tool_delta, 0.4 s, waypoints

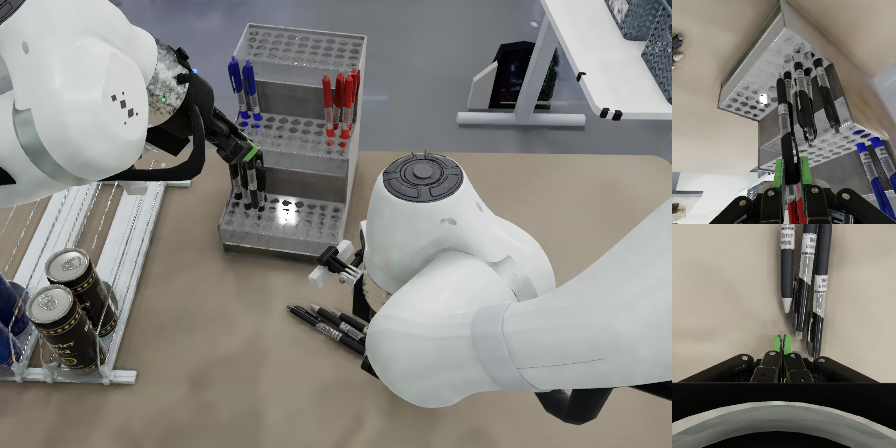R 91 689 350, 1 100 -1, 55 0 84, 1. L -107 519 571, 46 81 36, -58 -3 81, 15. Camera 719, 2 76 65, 100 -2 0

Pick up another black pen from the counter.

R500501509500500500499 L504499508499499500485
